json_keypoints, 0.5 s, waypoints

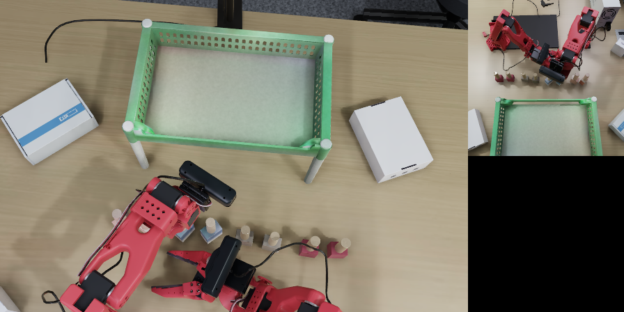R 122 102 36, 38 86 -34, 92 -39 4, 53. L 189 86 68, 2 0 -100, -87 50 -2, 14. Camera 4 7 831, 36 1 -93, 6 -100 2
{"right": {"points": [77.0, -1.4, 76.2, 88.7, 116.2, 34.2, 155.9, 88.0, 37.4]}, "left": {"points": [186.6, 86.6, 188.3, 174.3, 94.5, 68.0, 203.4, 77.6, 68.6]}}

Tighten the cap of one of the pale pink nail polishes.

{"right": {"points": [76.8, -1.4, 76.1, 87.9, 116.5, 34.0, 156.4, 87.7, 37.3]}, "left": {"points": [188.7, 86.2, 184.6, 161.9, 102.1, 64.7, 215.5, 71.6, 64.5]}}
